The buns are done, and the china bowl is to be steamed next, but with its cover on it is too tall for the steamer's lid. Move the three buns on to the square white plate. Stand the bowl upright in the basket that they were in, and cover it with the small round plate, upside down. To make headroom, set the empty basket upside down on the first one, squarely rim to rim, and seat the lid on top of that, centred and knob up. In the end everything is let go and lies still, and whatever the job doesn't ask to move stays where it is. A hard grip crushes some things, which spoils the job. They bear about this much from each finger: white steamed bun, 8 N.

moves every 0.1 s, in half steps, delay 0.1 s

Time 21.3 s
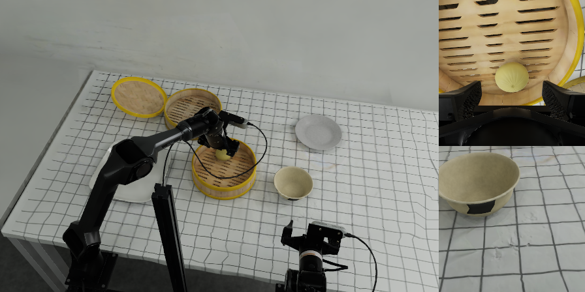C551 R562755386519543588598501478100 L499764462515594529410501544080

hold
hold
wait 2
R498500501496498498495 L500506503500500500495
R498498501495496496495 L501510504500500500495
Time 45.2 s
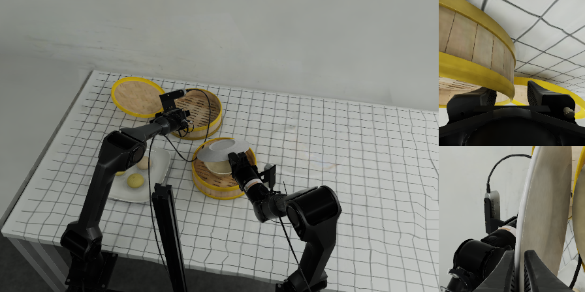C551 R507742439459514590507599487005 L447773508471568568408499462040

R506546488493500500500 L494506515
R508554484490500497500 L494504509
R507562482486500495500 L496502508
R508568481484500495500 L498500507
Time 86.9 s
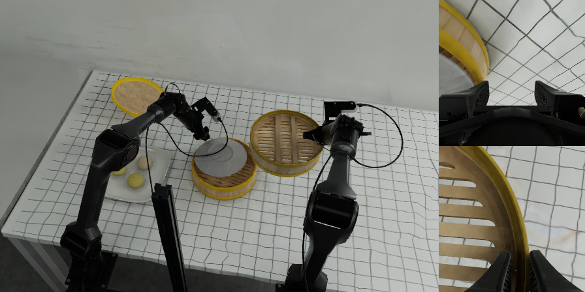C551 R574730447499582558600499503011 L482767484536590525449496586059

hold
L500500500
L502500496
L504500492
L506500488
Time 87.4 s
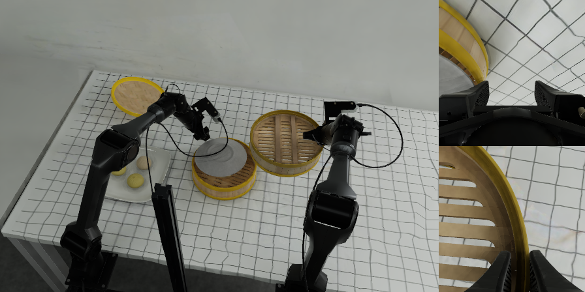C551 R574730447499582558600499503011 L483768484536590525450496586059

L507496487
L507490487
L509484483
L511482479
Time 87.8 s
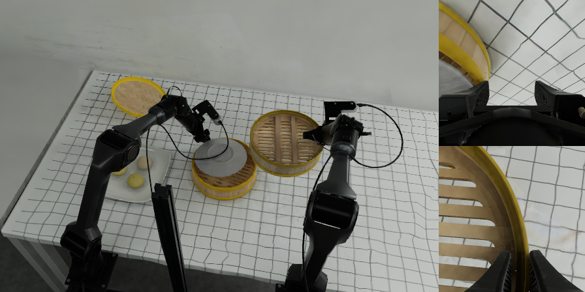C551 R574730447499582558600499503011 L483769483535590526450495586059

L515482476
L516482475
L516482475
L515482476
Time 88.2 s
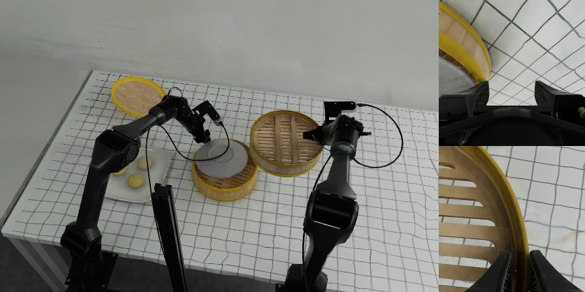C551 R574730447499582558600499503011 L483768482535590526450494586059

L513484480
L511486484
L510486487
L510488487
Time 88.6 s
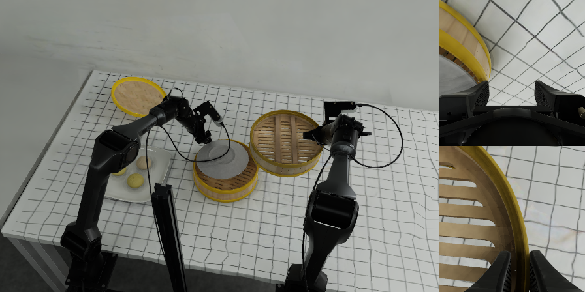C551 R574730447499582558600499503011 L484768481535590526450494586059

L509490488
L501494494
L496498498
L496500501
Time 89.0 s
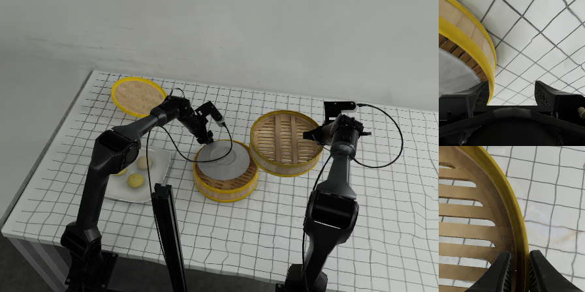C551 R574730447499582558600499503011 L486766479535590526450495587059

L496500501
L496500501
hold
hold
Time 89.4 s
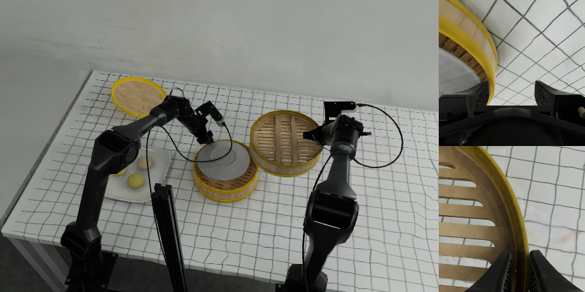C551 R574730447499582558600499503011 L486766479536590525450495586059

L500500500
L500500497
L504498492
L504496489
L507496490
L512496489
L511498492
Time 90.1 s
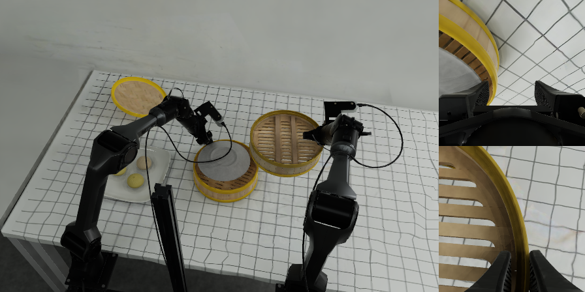C551 R574730447499582558600499503011 L485765477536590525449496586059

L511500494
L508502497
L508502497
L508502497
L509500498
L507500500
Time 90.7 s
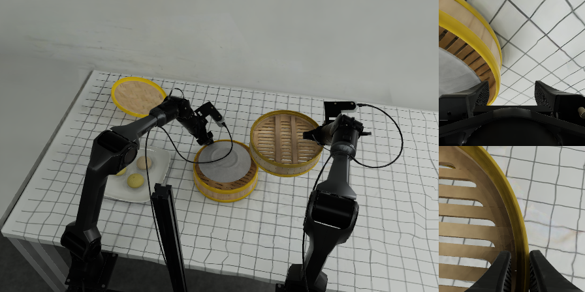C551 R574730447499582558600499503011 L486765477536590525449497586059

hold
hold
L498500504
L498500504
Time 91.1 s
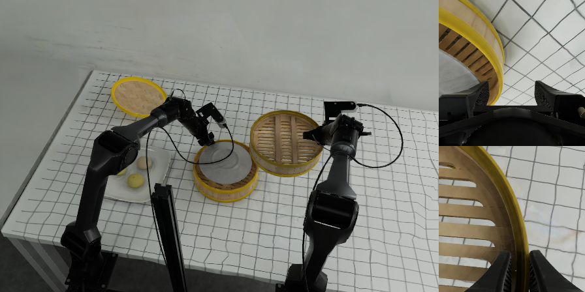C551 R574730447499582558600499503011 L487765476536590525450496586059

L498500504
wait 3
L498496504
L498492504
R496502501 L496476505
R491502502 L495458506
R460510508498502501491 L477446513495494496500
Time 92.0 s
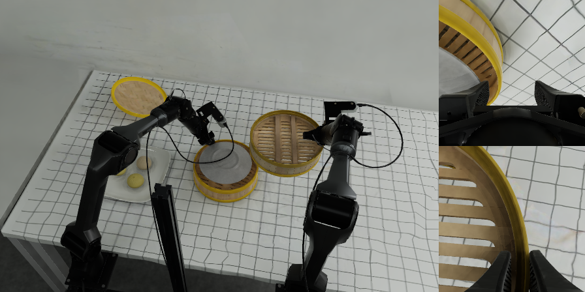C551 R574730447499582558600500503011 L487764477536590526450495587059

R431516512497504502491 L461440518490488493500
R385524517 L425448530481472482500
R356528522501504502491 L400458541475460471500
R339532520506502501491 L374474549470448460500
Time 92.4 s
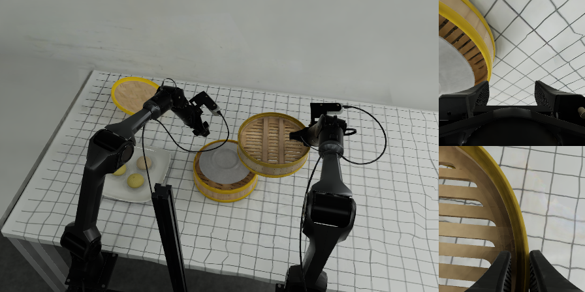C551 R559734448499584554600501501011 L478755482539589524440504580059

R334534516508500501491 L358490551466440453500
R359536512510498500491 L350496551470436447500
R386536509512496499491 L350496551473434445500
R429526509509496498491 L352490553482432443500
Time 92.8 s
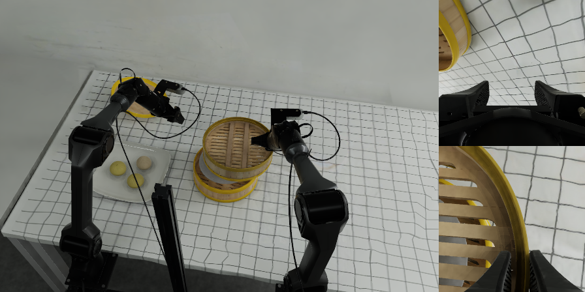C551 R534742449498583555600501501011 L453756491552581526420535550059

R460518510509498498491 L351488556488432444500
R481504512509498498491 L351492558493430445500
R488498511507498500491 L351496558496428445500
R490494510507496500491 L352512560497426447500
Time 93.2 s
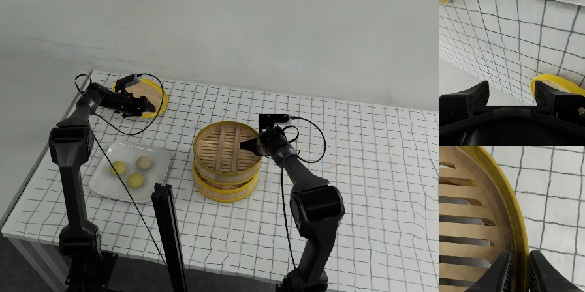C551 R531745449500583556600500500011 L431755499559569542420558518059

R489492508507496500491 L353526562498426448500
R489492508507496500491 L370542557498432454500
R489492508507496500491 L384548553497438460500
R492492509506496501491 L418540538497454470500
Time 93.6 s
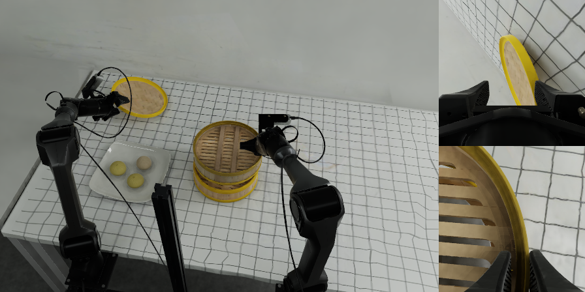C551 R530744449499582557600500501011 L406760510550554568439578483059

R496494505 L443532528497468477500
L471518515500484487500
L488510507501494492500
L495504504
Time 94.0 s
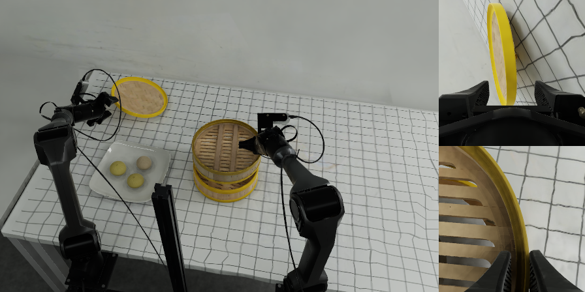C551 R529744450499581558600500502011 L399764513545551574449582474059

hold
hold
hold
hold
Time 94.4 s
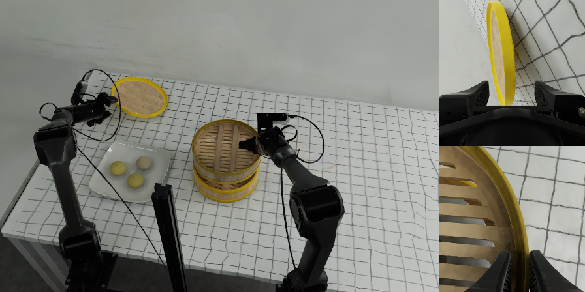C551 R529744450499581558600500503011 L398764513544551574450582474059

hold
L503496500
L503496500
hold
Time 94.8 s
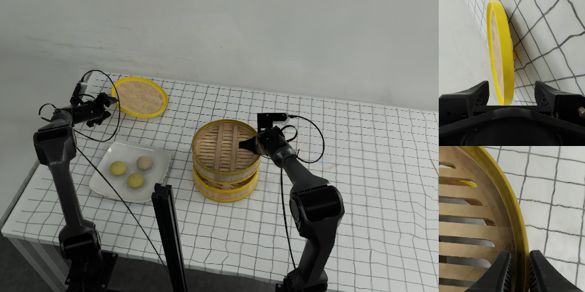C551 R529744450498581558600500503011 L398764513545550574451583474059

hold
hold
hold
R500504500 L502502503500500500481
R499506498 L506506508500500500481
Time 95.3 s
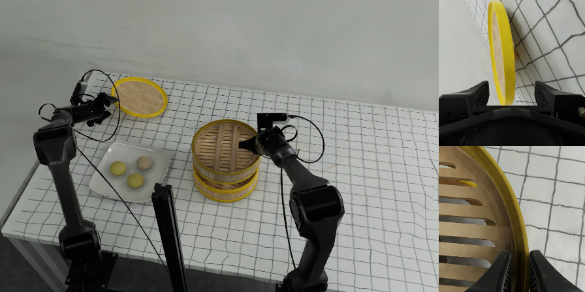C551 R529744450498581558600500503011 L399764513546550574451583475052

R499516498 L513514520500500500489
R499526498 L520520530
R499534498 L524524537
R500540500 L528526539
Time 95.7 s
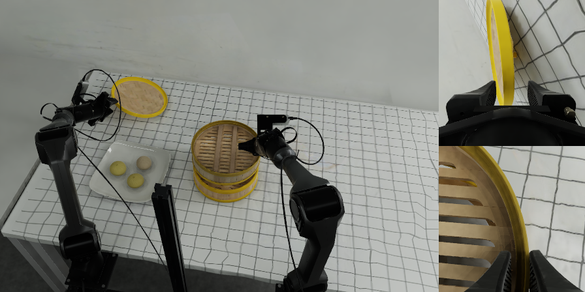C551 R529746450498581559600501502011 L399766517546549574450583475041

R501536502 L521522531
R500530500 L514516522
R500520500 L507510512
R500516500 L503506508
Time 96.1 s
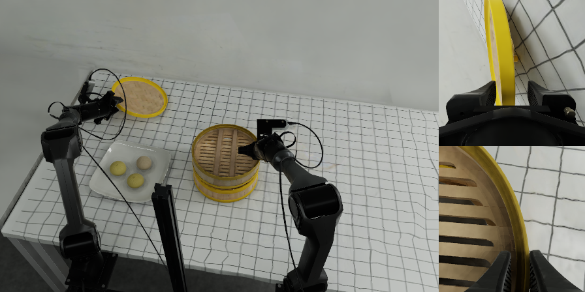C551 R529750450498581559600501502011 L402769521546549574451584475041

R500512500 L502504503
R500510500 L504504502
R500510500 L504504502
R500510500 L504504502
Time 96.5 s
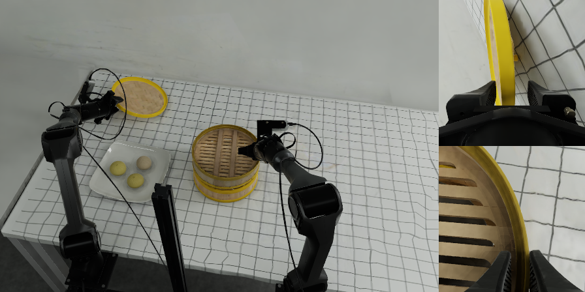C551 R529751450498581559600502502011 L402769522546549574451584475041

R500508500 L503502500
R500506500
R500504500
hold
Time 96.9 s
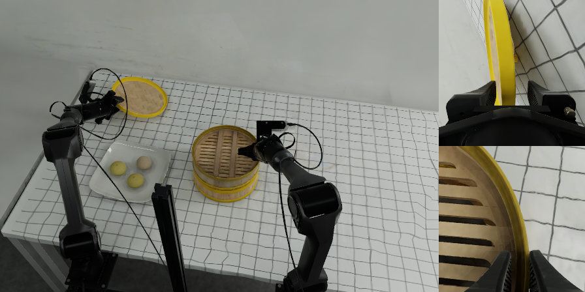C551 R529752450498581559600501502011 L403770522545549574451583474041

hold
hold
hold
R500500500503500500540 L500500500501500502460
R500500500503500500540 L500500500501500502460
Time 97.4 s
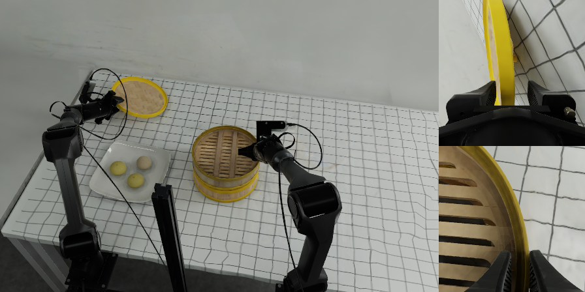C551 R529752450498581559600501502015 L403770522545550574451583474034

R500502497500500500533 L500500500501500502473
R506508491496498495514 L500500500500500500487
R506508491496498495500 L500500500500500500486
R506508491496498495500 L500500500500500500486
